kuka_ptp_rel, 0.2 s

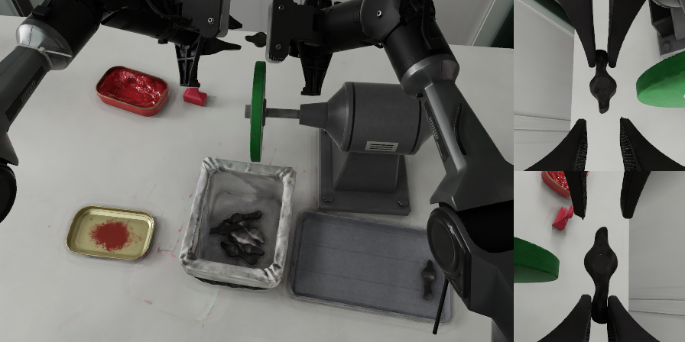R joints 20 131 -130 28 54 -92, 545 -22 217, 48 56 -68, 81 3 59, 11. L joints -15 123 -115 -42 51 103, 532 56 231, 47 -62 -63, -81 -1 -59, 23. Camera 1 -38 724, 53 6 -85, 10 -99 0

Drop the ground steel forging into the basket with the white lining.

R: GRIP(0.0)
L: PTP_REL {A1 -0.22, A2 1.06, A3 -0.99, A4 0.22, A5 -0.14, A6 -0.57}
L: GRIP(23.6)
